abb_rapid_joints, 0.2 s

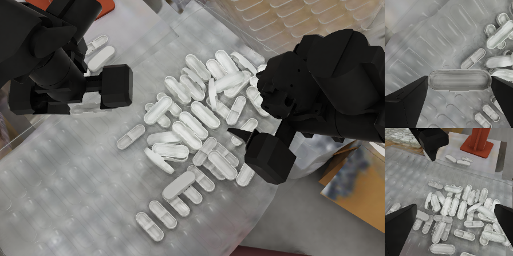R joints 0 70 73 -45 -1 -1, 216 -124 277, 46 60 -66, 80 -60 1, 86. L joints 18 122 120 -86 6 -32, 305 119 150, -4 -11 -99, -14 -98 11, 67. Camera 7 -19 829, 32 -4 -95, -17 -99 -2
T_ROB_R: MoveAbsJ [0.1,69.8,73.2,-44.8,-0.8,-1.2], vmax, fine, tool0;
T_ROB_R: g_MoveTo 85.9;
T_ROB_L: MoveAbsJ [18.0,121.7,119.7,-85.7,6.0,-32.0], vmax, fine, tool0;
T_ROB_L: g_MoveTo 66.6;

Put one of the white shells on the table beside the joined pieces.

T_ROB_R: g_MoveTo 86.0;
T_ROB_L: MoveAbsJ [20.2,121.6,122.6,-87.2,5.8,-36.0], vmax, fine, tool0;
T_ROB_L: g_MoveTo 63.1;
